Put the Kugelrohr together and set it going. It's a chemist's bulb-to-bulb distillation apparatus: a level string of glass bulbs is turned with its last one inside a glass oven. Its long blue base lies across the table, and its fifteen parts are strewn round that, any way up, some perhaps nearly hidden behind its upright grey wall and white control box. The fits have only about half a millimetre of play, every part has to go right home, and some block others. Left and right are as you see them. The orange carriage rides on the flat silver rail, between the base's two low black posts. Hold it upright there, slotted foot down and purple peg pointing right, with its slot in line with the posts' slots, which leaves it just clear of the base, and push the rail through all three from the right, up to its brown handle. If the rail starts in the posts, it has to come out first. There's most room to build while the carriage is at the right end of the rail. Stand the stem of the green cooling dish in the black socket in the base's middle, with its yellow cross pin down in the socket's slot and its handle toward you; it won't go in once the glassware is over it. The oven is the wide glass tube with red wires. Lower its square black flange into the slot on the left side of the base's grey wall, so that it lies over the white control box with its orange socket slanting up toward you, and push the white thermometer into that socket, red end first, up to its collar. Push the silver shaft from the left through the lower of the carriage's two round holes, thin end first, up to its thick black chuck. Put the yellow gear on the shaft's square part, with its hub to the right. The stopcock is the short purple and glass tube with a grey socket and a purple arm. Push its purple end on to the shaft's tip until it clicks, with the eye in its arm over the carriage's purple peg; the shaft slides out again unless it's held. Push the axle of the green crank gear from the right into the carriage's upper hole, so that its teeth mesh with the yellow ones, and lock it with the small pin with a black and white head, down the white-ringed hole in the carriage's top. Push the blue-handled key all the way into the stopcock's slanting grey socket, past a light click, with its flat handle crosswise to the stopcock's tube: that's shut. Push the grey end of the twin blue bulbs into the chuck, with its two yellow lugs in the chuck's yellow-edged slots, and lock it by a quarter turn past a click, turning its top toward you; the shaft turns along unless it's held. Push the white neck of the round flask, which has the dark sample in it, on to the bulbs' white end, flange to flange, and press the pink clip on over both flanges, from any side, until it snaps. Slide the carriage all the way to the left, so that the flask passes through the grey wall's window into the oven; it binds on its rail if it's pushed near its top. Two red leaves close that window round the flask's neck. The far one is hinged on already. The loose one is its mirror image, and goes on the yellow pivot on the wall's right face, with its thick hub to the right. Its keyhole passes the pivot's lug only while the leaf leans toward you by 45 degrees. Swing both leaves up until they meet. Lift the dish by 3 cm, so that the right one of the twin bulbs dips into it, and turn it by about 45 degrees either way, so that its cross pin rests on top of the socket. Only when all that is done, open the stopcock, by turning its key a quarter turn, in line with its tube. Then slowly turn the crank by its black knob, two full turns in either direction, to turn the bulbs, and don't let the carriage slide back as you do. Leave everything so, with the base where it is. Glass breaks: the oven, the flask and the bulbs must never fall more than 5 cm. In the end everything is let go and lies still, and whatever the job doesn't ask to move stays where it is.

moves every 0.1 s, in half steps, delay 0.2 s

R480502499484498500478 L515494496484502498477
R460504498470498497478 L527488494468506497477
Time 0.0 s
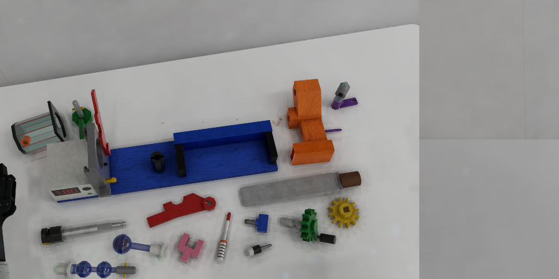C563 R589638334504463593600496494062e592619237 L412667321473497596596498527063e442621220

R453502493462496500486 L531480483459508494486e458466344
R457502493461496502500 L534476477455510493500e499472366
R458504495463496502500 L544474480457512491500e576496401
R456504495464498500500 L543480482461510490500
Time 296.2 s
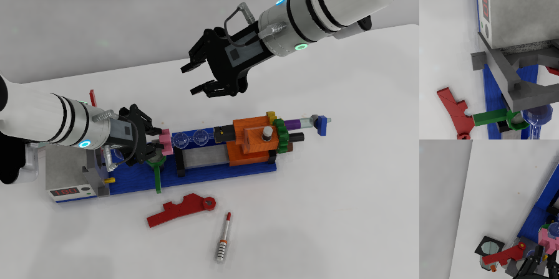C563 R494633339433574509539545419025e578547294 L481667333547583529486474596018e441604257

L451478492489474482540
L457496493485470479532
L462498498487470480513
L464500498487472478500
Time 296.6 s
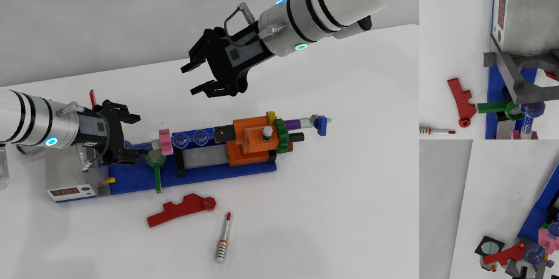C563 R494633339433574509539545419025e578547294 L473659331551580531473481594053e436604255

L462500498487472478500
L462500498487470480500
L464500500487470480500
L464500500487470478500
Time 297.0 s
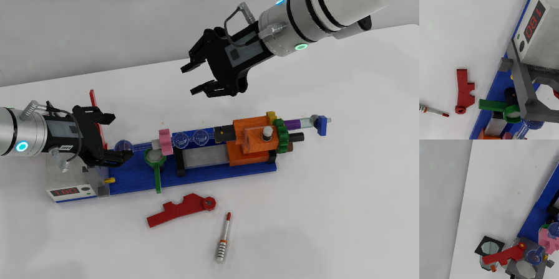C563 R494633339433574509539545419025e578547294 L466659330557575535452495588061e433604253

L462500500487470478500
L462500498487470478500
L462500498489470480500
L462500500489470480500
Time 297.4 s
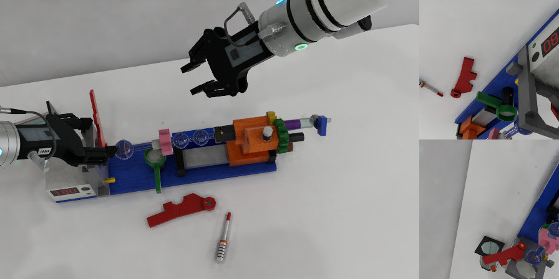C563 R494633339433574509539545419025e578547294 L459659330560569541435512575061e430604250

L464500500487472478500
L464500500487472478500
L462500500487470480500
L464502500487470480500
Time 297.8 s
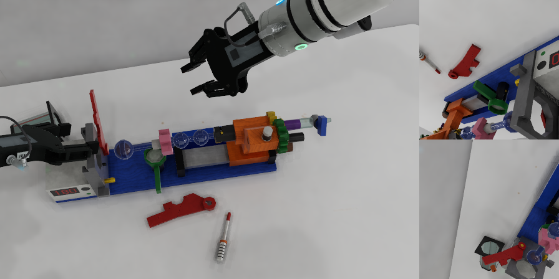C563 R494633339433574509539545419025e578547294 L452659330561563548424530558061e428605247

L465504501489470480500
L467506501489470480500
L471510502489470480500
L475512504489470480500
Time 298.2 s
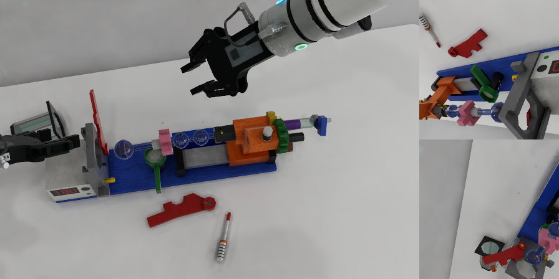C563 R494633339433574509539545419025e578547294 L445659331559559555419546537061e427606244

L477516505489470480500
L479516505489470480500
L479518505489468480500e504514476
L479518505489468480500e506514477
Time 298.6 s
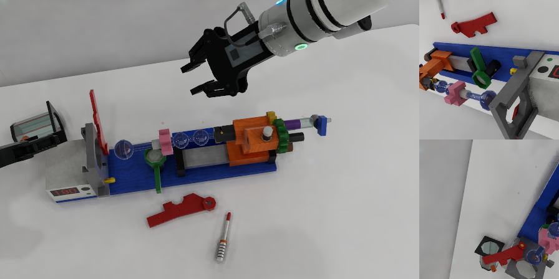C563 R494633339433574509539545419025e578547294 L440662332554556563421560514061e428609241

L475520504489470480500
L477518505489470480500
L479518505487470480500
L479520505489470482500
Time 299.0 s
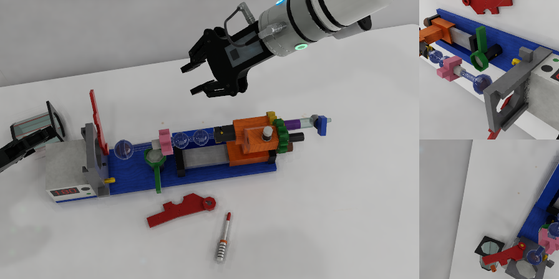C563 R494633339433574509539545419025e578547294 L436665333548554569429570494061e430611237

L477520505489470482500
L479520503489470482500
L479518505489470482500
L479520505489470482500
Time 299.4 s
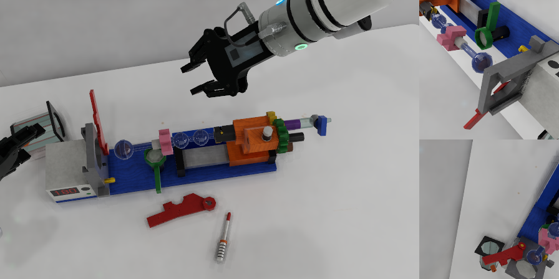C563 R494633339433574509539545419025e578547294 L430669334538554575446579470061e433614235

L477520505489470482500
L479518505489470480500
L479518505489470482500
L479520505489470482500
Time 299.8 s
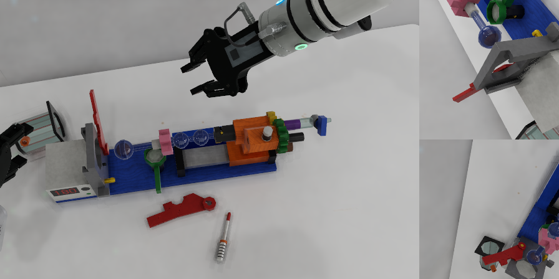C563 R494633339433574509539545419025e578547294 L426672335529556577467582453061e437616233

L479520505489470482500e505504493
L479518505489470482500e501502494
L475516504489470482500
L484510501493484491500
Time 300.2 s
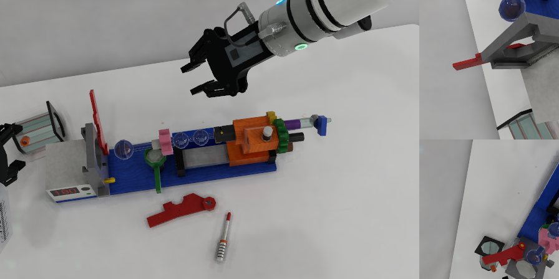C563 R494633339433574509539545419025e578547294 L422676337520560578492580441061e439618233

L491508505495488493500
L485510506494482489500
L487510504494482489500
L495506503495490493500
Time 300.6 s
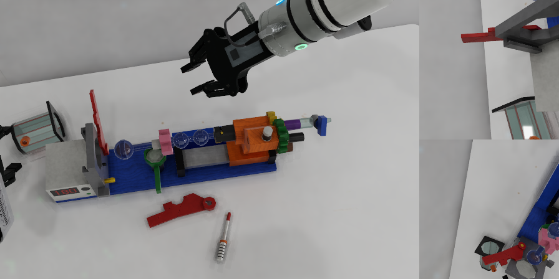C563 R494633339433574509539545419025e578547294 L418679337514563577508577436061e440618233

L495506503497492495500
L489506504495486493500e492498497
L490510502493484491500e490498496
L484508501495486493500
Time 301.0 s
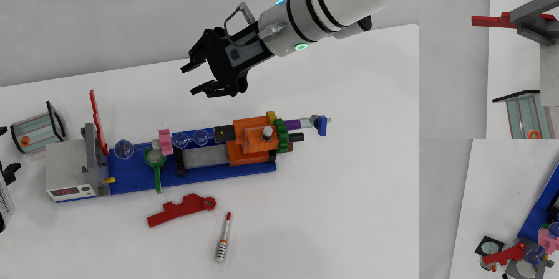C563 R494633339433574509539545419025e578547294 L416680338511564576517574435061e441618234

L486504500496492497500
hold
hold
hold
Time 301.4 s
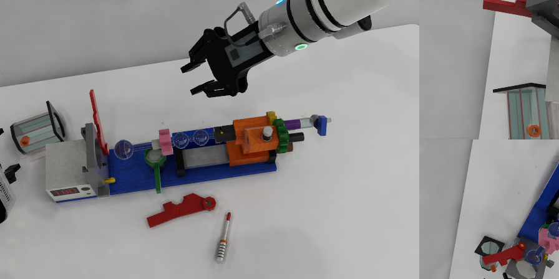C563 R494633339433574509539545419025e578547294 L414682338508567574528570434061e440618234

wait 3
L526502516
L546504527502498498500
L558504529
L540506516
L523510520
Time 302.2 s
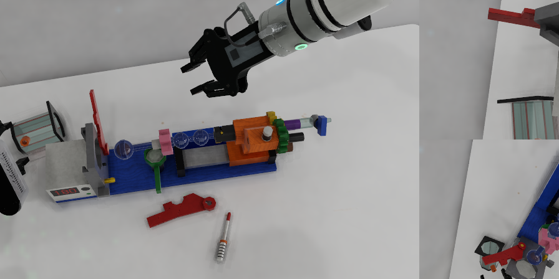C563 R494633339433574509539545419025e578547294 L419682341507566575529570435061e442618235

L513516522e489494508
L511514520e485492508
L498508514
L500508514
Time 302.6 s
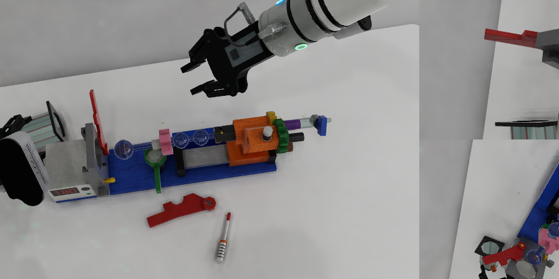C563 R494633339433574509539545419025e578547294 L424685345508566575528570435061e444618237

L504508513
L502506510
L500506510
L500508512
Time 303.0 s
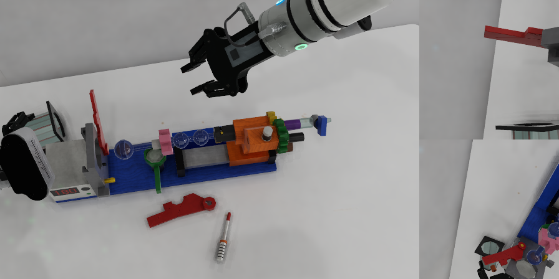C563 R494633339433574509539545419025e578547294 L425687348507566574528570435061e442616240

L501506508
L499500504500498500460
L498500500500498500460e491500493
L500500500502500500460e491500493
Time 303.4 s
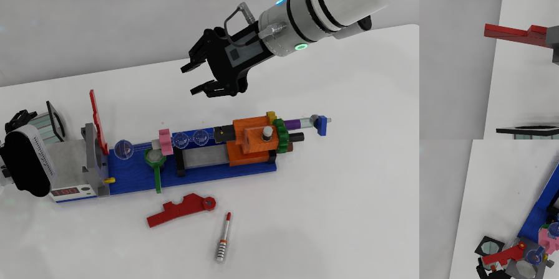C563 R494633339433574509539545419025e578547294 L425688349507566575529570435058e442615242

L494500499502498500460
L494500499500498500460
hold
hold
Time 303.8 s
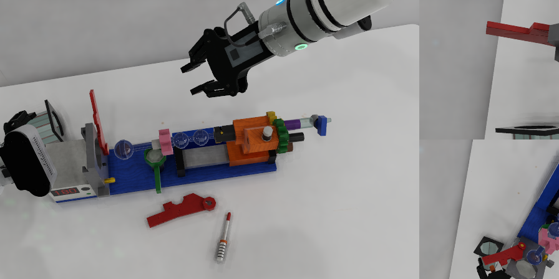C563 R494633339433574509539545419025e578547294 L424688349507566575529571435056e441615241

hold
hold
hold
hold
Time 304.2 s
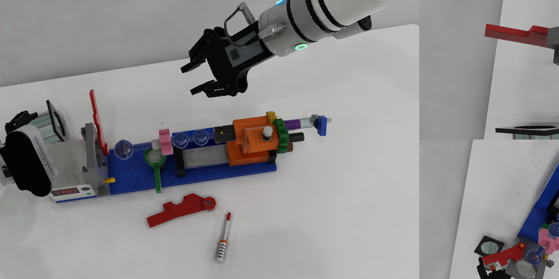C563 R494633339433574509539545419025e577547294 L425688349507566575529570435056e441615241

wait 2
R479506479494500501500 L500478500
R458510457487500504500 L500456500
R446512445485498504500 L500450500
R447514449485498504500 L505446493
R447514449485498506500 L507436491498504502490
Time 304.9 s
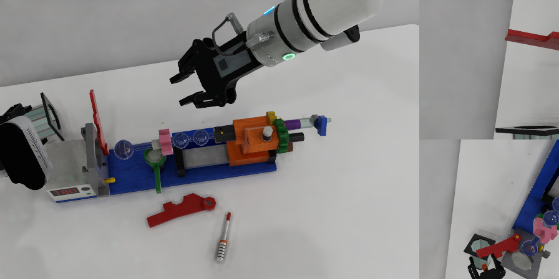C563 R489635334432573505538541417025e575548294 L424681350507566575530571436056e441616239

R451514450483498505500 L507434493e480498483
R449512450483498505500 L513440484499506504490e479500477
R447512449485498506500 L513442472499508506490
R449512448485498506500 L515448468497506506490
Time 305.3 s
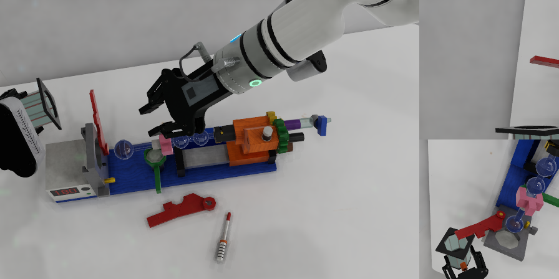C563 R479638324430571496537532413025e570552295 L427668349508566575529570435056e439617236

R470506471491498503500 L529464460499510506490
R489502490 L538480451499512506490
L541494448495512503490
L527496468498508502490e486500472
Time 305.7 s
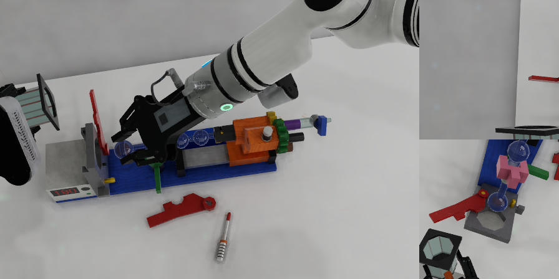C563 R471639316428569489538526411025e565555295 L432658342510567574521571433056e437617231

L520498475500506502490e482498471
L514494474499506504490
L514496474499504504490
L516498478500504502490
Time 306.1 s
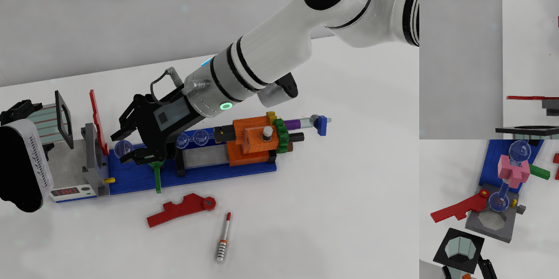C563 R471639316428569489538526411025e565555295 L438657335514568572516570431056e437618225

L513500482498504502490
L510500485e486494488
L510498489e482494485
L502498488500502502490
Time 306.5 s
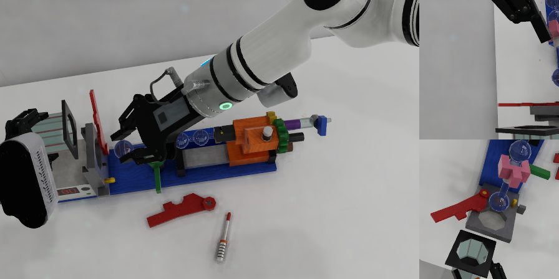C563 R471639316428569489538526411025e565555295 L442656331515568571513570430056e437619221

L504498490502504502490
L508500489
L505500495
hold
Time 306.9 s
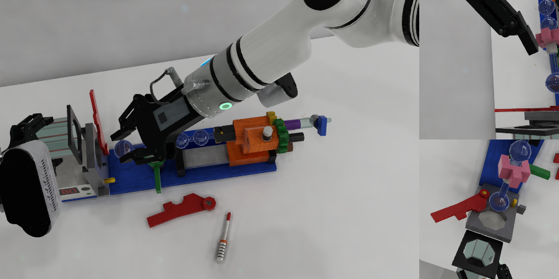C563 R471639316428569489538526411025e565555295 L443656328516568571511570430056e435618219

hold
hold
L502502498496500499490
L504502501492500499490
L504498503492502499490
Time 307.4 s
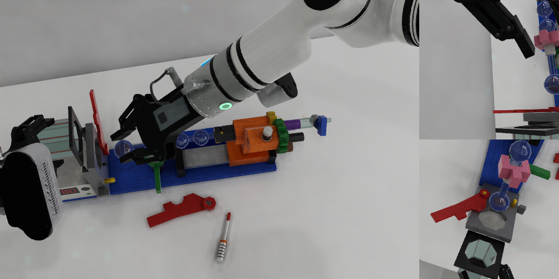C563 R471639316428569489538526411025e565555295 L444656328516569571511570429056e435618219

L502498502494502499490
L502500502494500499490
L504500503492500499490
hold
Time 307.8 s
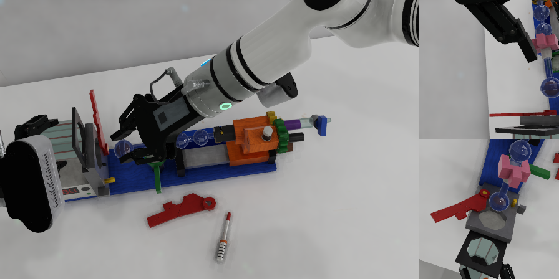C563 R471639316428568489538526411025e565555295 L445656328518572567511566426056e433617222

hold
L502502500
L502506500
L500510500
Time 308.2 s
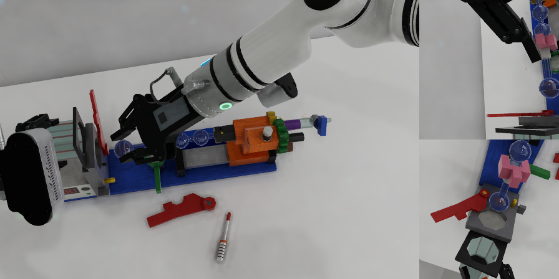C563 R471639316428568489538526411025e565555295 L445656328518574565511564424056e432616224

L502512498
L502510498502500498490
L500506500506500501490
L502506498506500501490e499502478
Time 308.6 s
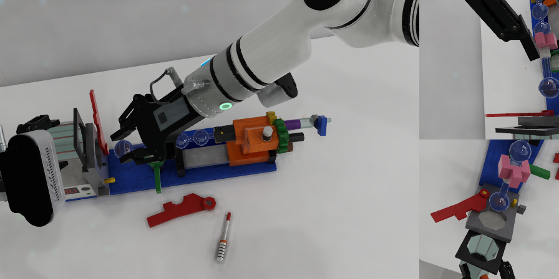C563 R471639316428568489538526411025e565555295 L445658328518573566511565425056e433617223

L503506496506500501490e498502475
L501506494508500499490
L501506496508500499490
L503506496
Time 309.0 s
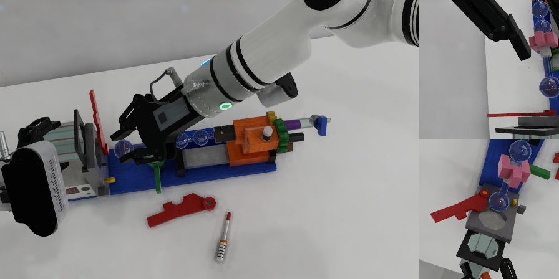C563 R471639316428568489538526411025e565555295 L445659328517570570510569428056e433618219

L502506498
L502506498
L502508498
L502506498e488494498
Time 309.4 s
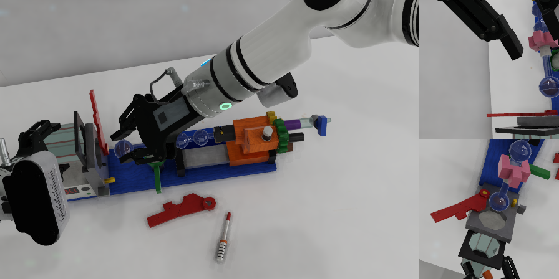C563 R471639316428568489538526411025e565555295 L445659328517568572510571431056e435618216

L502504498e488494500
hold
hold
hold
